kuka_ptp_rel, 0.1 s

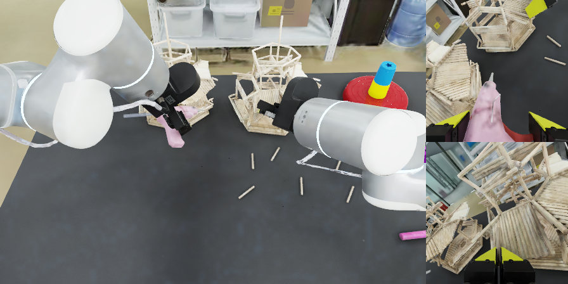R joints -31 -64 32 100 -156 56 118, 712 -66 112, 76 40 -51, 7 -84 -55, 3. L joints -21 -44 23 97 37 65 34, 668 130 135, 40 -23 -88, -84 -48 -25, 65. Camera 94 41 690, 67 2 -74, 0 -100 -2

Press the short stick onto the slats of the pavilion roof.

R: GRIP(0.0)
L: PTP_REL {A1 0.80, A2 0.66, A3 1.17, A4 1.91, A5 0.80, A6 4.04, A7 -3.08}
L: GRIP(24.0)
